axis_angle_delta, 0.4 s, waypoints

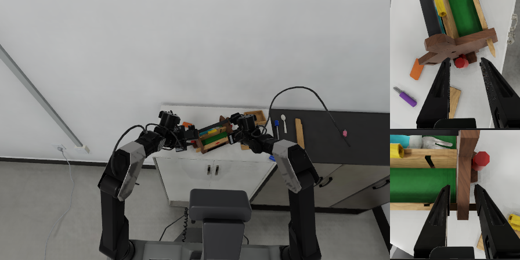R 488 -105 68, 64 32 -70, 45 -89 0, 28. L 412 80 124, 42 -59 -69, -90 -17 -40, 32. Camera -84 50 927, 56 2 -83, 3 -100 0

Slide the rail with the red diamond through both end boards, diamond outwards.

right position: -1.7 -2.4 3.2; rotation: 0.22 -0.70 -0.68 2.1; gripper: 3.2
left position: 0.7 1.2 1.4; rotation: -0.08 -0.83 -0.55 11.9; gripper: 3.3
